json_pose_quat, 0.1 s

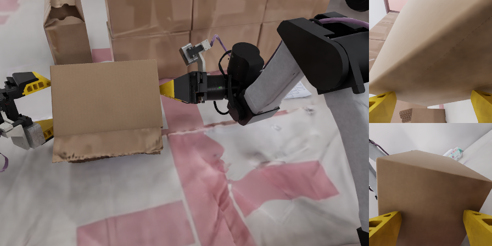R 374 28 110, -14 99 3, 78 13 -61, 67. L 323 252 109, 57 -82 -7, -17 -4 -98, 81. Camera -150 0 495, 74 -3 -68, -1 -100 3
{"right": {"position": [0.374, 0.028, 0.110], "rotation": [0.664, -0.601, -0.350, -0.274], "gripper": 0.067}, "left": {"position": [0.323, 0.252, 0.109], "rotation": [0.151, -0.277, 0.676, -0.666], "gripper": 0.081}}

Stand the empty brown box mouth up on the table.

{"right": {"position": [0.352, 0.048, 0.126], "rotation": [0.663, -0.567, -0.393, -0.290]}, "left": {"position": [0.306, 0.227, 0.125], "rotation": [0.136, -0.199, 0.686, -0.687], "gripper": 0.080}}
